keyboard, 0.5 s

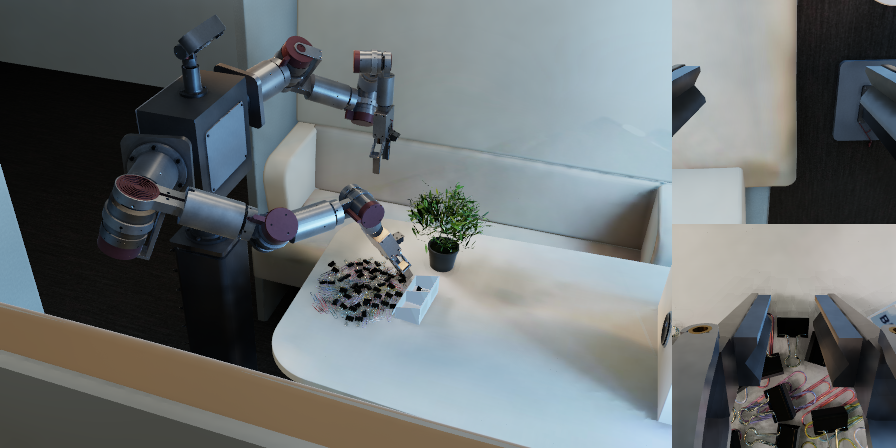R 186 1246 1593, 43 86 27, 55 -1 -84, 26. L 142 1158 2011, -2 100 0, -36 -1 -93, 82. Camera 1267, 0 56 83, 100 0 0

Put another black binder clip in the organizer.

R> d1 x22
